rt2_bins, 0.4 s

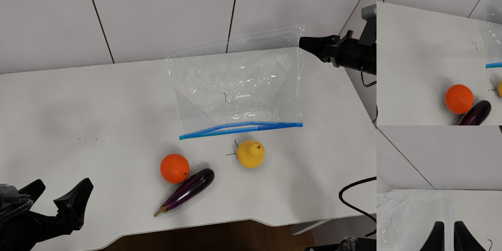R 430 -283 306, 69 67 -28, 45 -70 -55, 7. L 168 224 297, 81 -38 -45, -22 -90 38, 100. Camera 4 30 751, 49 -6 -87, -12 -99 0

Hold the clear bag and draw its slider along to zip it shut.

0 154 143 116 140 164 118 255 148 100 141 85 135 121 0
